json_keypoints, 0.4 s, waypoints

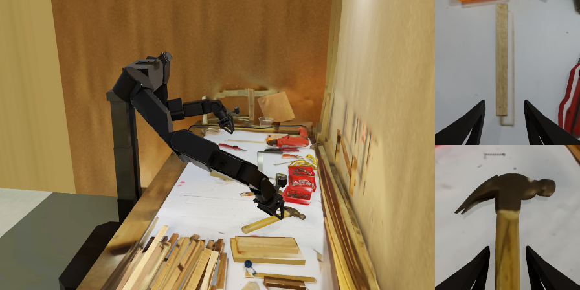R 600 -423 22, 43 20 -88, 66 -73 16, 43. L 358 449 61, 54 -6 -84, -10 -100 1, 45. Camera 539 -1823 807, -11 93 -34, 99 12 0
{"right": {"points": [548.3, -446.9, 127.7, 579.4, -399.6, 17.2, 621.2, -445.9, 27.2]}, "left": {"points": [294.1, 456.0, 162.2, 355.2, 416.3, 61.5, 361.6, 481.2, 60.8]}}

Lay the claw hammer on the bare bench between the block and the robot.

{"right": {"points": [548.6, -446.4, 127.6, 594.3, -414.8, 20.7, 607.5, -429.4, 24.0]}, "left": {"points": [294.2, 455.9, 162.4, 355.3, 416.2, 61.6, 361.6, 481.0, 61.0]}}
